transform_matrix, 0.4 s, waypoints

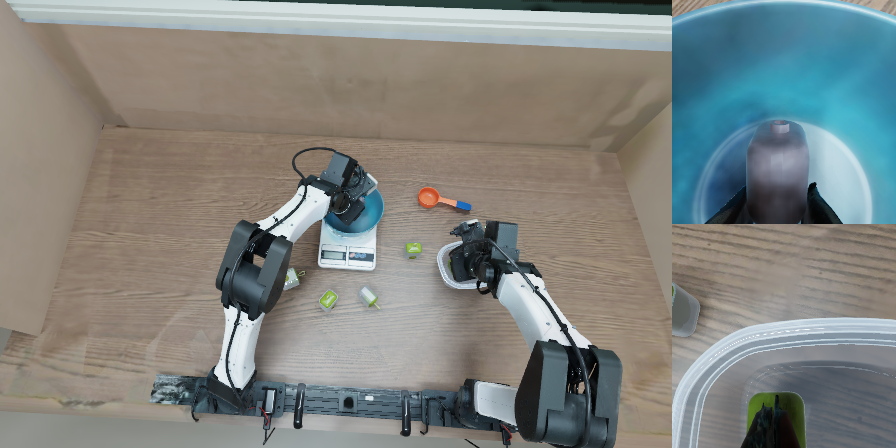R 334 -249 89, 49 15 -86, 27 -96 -1, 3. L 470 16 76, 35 -35 -87, -71 -70 0, 21. Camera -18 32 928, 46 3 -89, 5 -100 0
right matrix: 0.829 0.271 0.489 0.334 0.229 -0.962 0.146 -0.249 0.511 -0.009 -0.860 0.089; gripper: 0.003
left matrix: 0.611 -0.713 0.345 0.470 -0.623 -0.701 -0.346 0.016 0.489 -0.004 -0.873 0.076; gripper: 0.021

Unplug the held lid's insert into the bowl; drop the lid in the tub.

right matrix: 0.830 0.263 0.492 0.332 0.224 -0.965 0.137 -0.250 0.510 -0.003 -0.860 0.088; gripper: 0.000
left matrix: 0.621 -0.707 0.338 0.469 -0.617 -0.707 -0.344 0.014 0.482 0.005 -0.876 0.071; gripper: 0.000
